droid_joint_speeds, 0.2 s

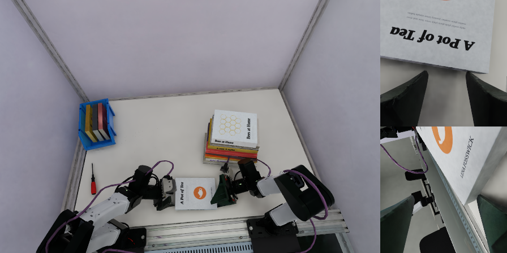R joints 21 89 13 21 -64 39, 109 -90 45, -10 93 -36, 1 -36 -93, 81. L joints -32 70 18 1 44 33, 141 95 32, 2 -83 -56, -99 -10 10, 48. Camera -101 14 976, 54 -2 -84, -7 -100 -2

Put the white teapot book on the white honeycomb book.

[0.00, 0.00, 0.00, 0.00, 0.00, 0.00, 0.07, 0.00, -0.06, 0.15, -0.34, -0.09, -0.56, 0.46]
